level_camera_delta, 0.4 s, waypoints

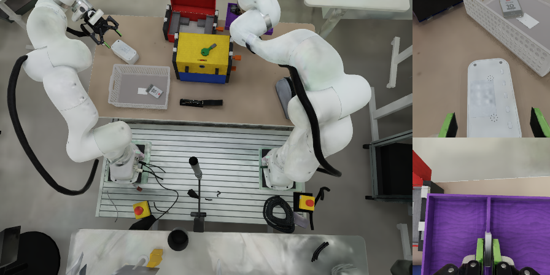R 170 936 780, 5 89 45, 99 0 -12, 8. L -466 1084 741, 61 62 -49, -62 -1 -79, 80. Camera 1164, 0 98 22, 100 0 0

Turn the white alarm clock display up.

R500500500500500500493 L517552488500498498499
